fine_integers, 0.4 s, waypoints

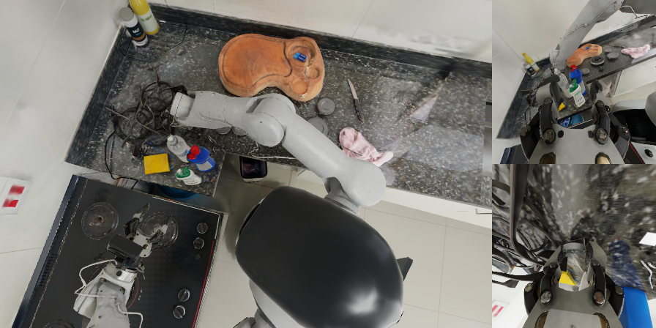R 624 -156 22, 32 11 -94, -89 -32 -33, 41. L 398 119 334, 11 -99 -7, -97 -9 -24, 54. Camera 197 -8 1010, 11 -17 -98, -83 -56 0
62434,-15559,2215,-23345,16389,-2896,4141,39753,11867,33386,12163,-13990,14242,5374

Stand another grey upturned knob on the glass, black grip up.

61989,-15794,5703,-23358,16404,-2907,2648,39768,11866,33409,12162,-13988,14233,5468
